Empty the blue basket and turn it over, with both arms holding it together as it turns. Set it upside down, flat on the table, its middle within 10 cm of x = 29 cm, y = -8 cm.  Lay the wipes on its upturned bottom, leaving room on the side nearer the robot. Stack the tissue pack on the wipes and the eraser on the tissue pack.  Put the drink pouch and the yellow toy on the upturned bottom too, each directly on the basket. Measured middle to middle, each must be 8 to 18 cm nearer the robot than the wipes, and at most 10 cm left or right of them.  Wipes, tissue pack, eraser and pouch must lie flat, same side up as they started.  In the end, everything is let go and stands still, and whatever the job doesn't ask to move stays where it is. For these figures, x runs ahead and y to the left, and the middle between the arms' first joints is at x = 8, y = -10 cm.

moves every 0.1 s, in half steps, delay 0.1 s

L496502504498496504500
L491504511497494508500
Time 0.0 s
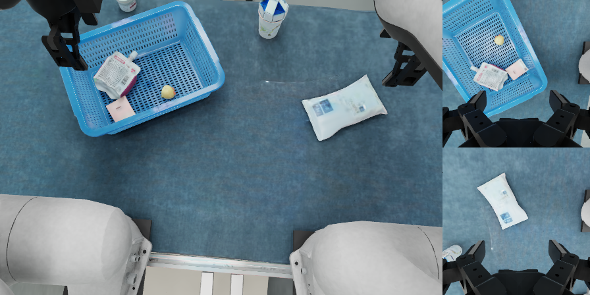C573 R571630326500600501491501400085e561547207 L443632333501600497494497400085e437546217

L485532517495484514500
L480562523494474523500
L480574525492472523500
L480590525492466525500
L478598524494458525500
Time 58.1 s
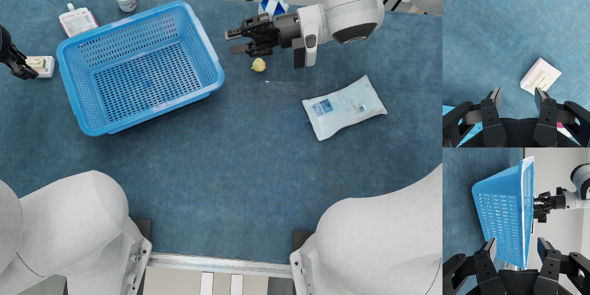C573 R506679368403521489479402498056e585571305 L387681352505599514433493574046e428542272

L512488475508458465500
L510488477507462463500
L508488477507462463500
L506488477507464461500
L506488477507464459500
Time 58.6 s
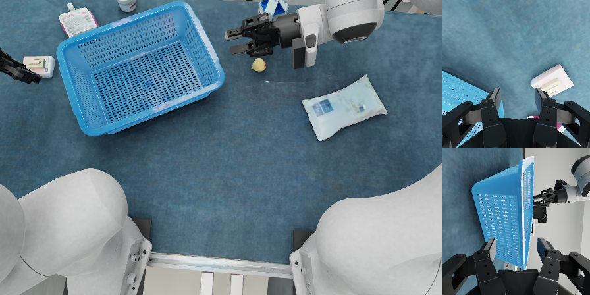C573 R506679368403521489479402498056e585571305 L389680347523595520416509553046e428541268

L507488479507466457500
L505486484507468455500
L503486488505470456500
L499486492505470456500
L494490502506478468500
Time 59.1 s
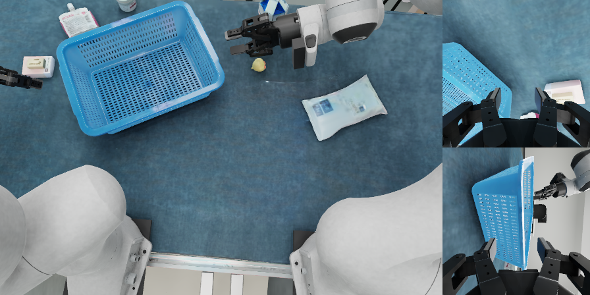C573 R506679368403521489479402498056e585571305 L392678340543586527412533534046e427541266

L494494504504480468500
L494496506502480466500
L493500509502482468500
L490500507500482466500
L490500505499480462500
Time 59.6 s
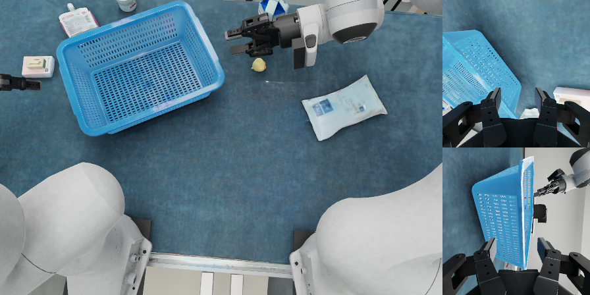C573 R506679368403521489479402498056e585571305 L394676338555577533417549525046e424541266

L488502507500482466500
L485504511500486476500
L483506517503492486500
L483504521503494492500
L485502521504496496500
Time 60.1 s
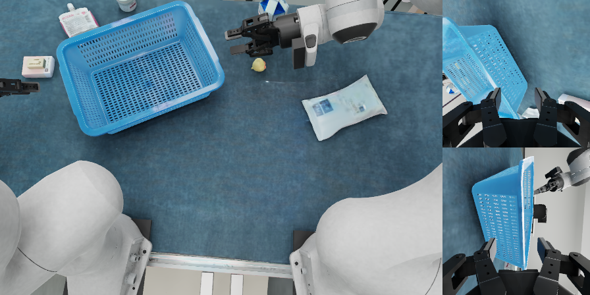C573 R506679368403521489479402498056e585571305 L394676336563569535423561519046e420542268

L485502519504496496500
L485502519504496496500
L487504515
L489506509
L494506504
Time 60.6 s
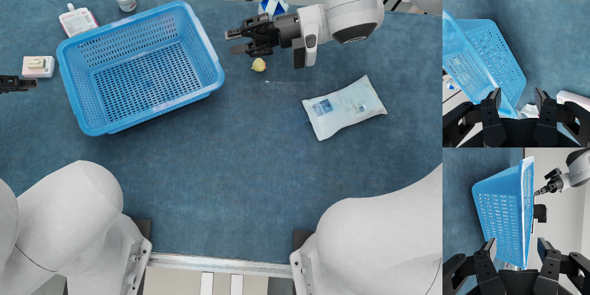C573 R506679368403521489479402498056e585571305 L393676338564568537424562518046e418543270

hold
hold
hold
L502496500
L502496500
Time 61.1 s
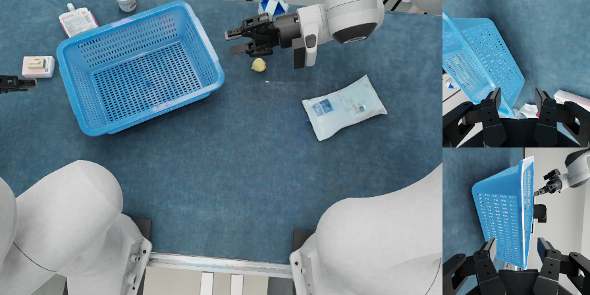C573 R506679368403521489479402498056e585571305 L392676339564567537424562519046e417544271

L502496500
L502496500
hold
hold
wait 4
L504500498
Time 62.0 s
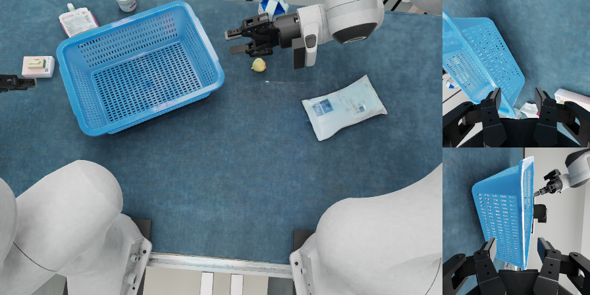C573 R506679368403521489479402498056e585571305 L392676339564567537424562519046e417544271

L504502496
L504502496
L506504496498500496500e498502502
L510508495497498486500e485508515
L518512493494496470500e464520533
L521522488489494455500e440536556
L517530487486492441500e417558580
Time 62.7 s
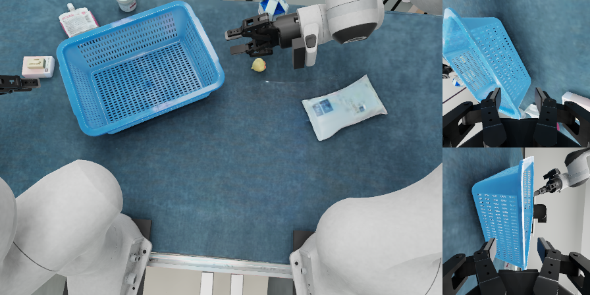C573 R506679368403521489479402498056e585571305 L397675337571560537431570518046e414546273

L509536485483490429500e399578599
L499538484481490423500e389598610
L488538479481490423500e388614612
L478536477481492425500e395624608
L470534476481492431500e407626599
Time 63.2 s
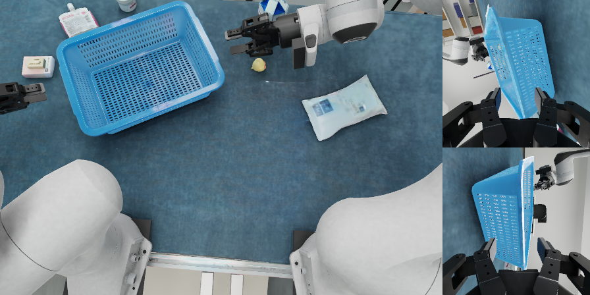C573 R506679368403521489479402498056e585571305 L401676333588525540469595509046e401556285

L466530476482494441500e422622586
L466528478485498453500e439606570
L473526484486500467500e460584555
L479524493489502481500e477558540
L484520499491504491500
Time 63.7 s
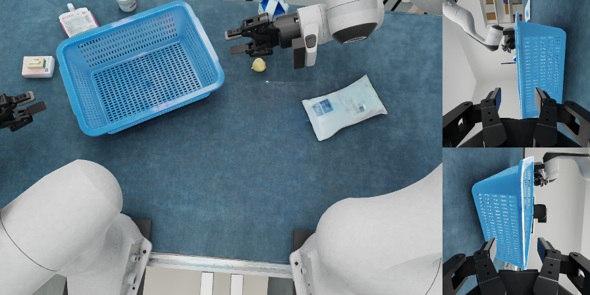C573 R506679368403521489479402498056e585571305 L398677328590500543498600503046e390570294

L486516501492504497500
L488514501492504499500
L490514501492504499500
L492514499494504498500
L496512500
